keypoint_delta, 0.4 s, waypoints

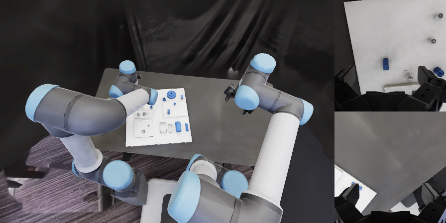R 326 774 459, -2 100 0, 67 1 -74, 85. L -184 1007 646, 0 100 1, 100 0 -2, 85. Camera 1080, 1 87 48, 100 -1 0

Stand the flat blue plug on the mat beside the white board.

R500500500 L499502498500501498500500498
